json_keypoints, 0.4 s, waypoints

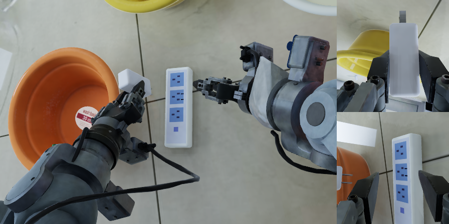R 455 -29 115, 30 74 -60, 4 -64 -77, 42. L 443 93 162, 71 6 -70, -30 92 -23, 26. Camera 301 -201 716, 16 37 -92, 7 -93 -37
{"right": {"points": [419.1, -117.9, 186.5, 453.2, -8.9, 138.4, 455.9, -48.4, 90.7]}, "left": {"points": [357.4, 86.2, 246.3, 435.6, 114.2, 156.7, 449.6, 71.7, 167.5]}}

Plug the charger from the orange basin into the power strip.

{"right": {"points": [418.8, -118.5, 186.8, 452.7, -9.8, 138.0, 455.5, -49.3, 90.8]}, "left": {"points": [337.6, 47.6, 186.3, 435.0, 62.3, 117.1, 436.0, 42.4, 117.2]}}
